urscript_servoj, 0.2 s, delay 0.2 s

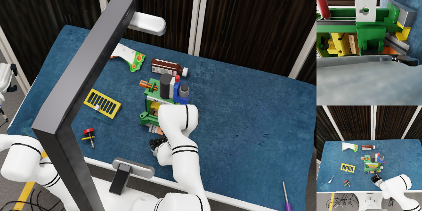R joints 109 -98 -23 -102 -4 36 -186, 395 -37 65, 97 24 -1, -1 -1 -100, 31, tips -14 76 140, -26 124 139, -27 81 80, -45 84 77, -63 89 72. L joints 8 -46 -21 -120 68 75 30, 316 496 269, 47 -13 -88, 87 27 42, 33, tips 11 75 141, 25 126 139, 30 85 81, 49 88 78, 67 93 74. Camera -295 -242 1502, 47 16 -87, 31 -95 0
servoj([1.8948, -1.7027, -0.4025, -1.7819, -0.0697, 0.6285, -3.2402]) # right
rq_move(177) # right
set_thumb([-0.014, 0.076, 0.140]) # right
set_index([-0.026, 0.124, 0.139]) # right
set_middle([-0.027, 0.081, 0.080]) # right
set_ring([-0.045, 0.084, 0.077]) # right
set_little([-0.063, 0.089, 0.072]) # right
servoj([0.1326, -0.7988, -0.3671, -2.0905, 1.1787, 1.3118, 0.5150]) # left
rq_move(173) # left
set_thumb([0.011, 0.075, 0.141]) # left
set_index([0.025, 0.126, 0.139]) # left
set_middle([0.030, 0.085, 0.081]) # left
set_ring([0.049, 0.088, 0.078]) # left
set_little([0.067, 0.093, 0.074]) # left

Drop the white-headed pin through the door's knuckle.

rq_move(232) # right
set_thumb([-0.014, 0.075, 0.140]) # right
set_index([-0.026, 0.123, 0.139]) # right
servoj([0.0814, -0.8909, -0.4380, -2.1468, 0.8922, 1.3256, 0.5194]) # left
rq_move(176) # left
